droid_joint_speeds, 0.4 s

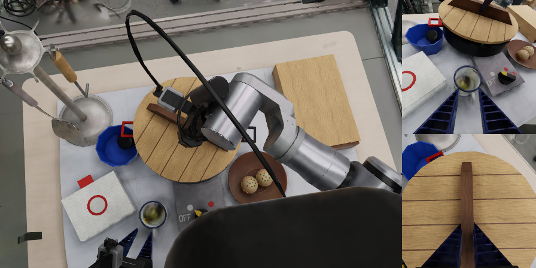R joints -39 -15 37 -92 -30 80 -92, 395 16 140, 27 34 -90, 79 -61 0, 18. L joints 48 35 -25 -120 -32 -3 43, 161 156 126, 74 -40 -54, -37 -91 17, 34. Camera 140 26 967, 26 -4 -96, -16 -99 0

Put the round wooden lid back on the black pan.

[-0.04, -0.03, 0.11, 0.12, -0.04, -0.13, 0.06, 0.56, -0.54, 0.88, -0.37, -0.38, 0.76, 0.68, -0.53, 0.67]
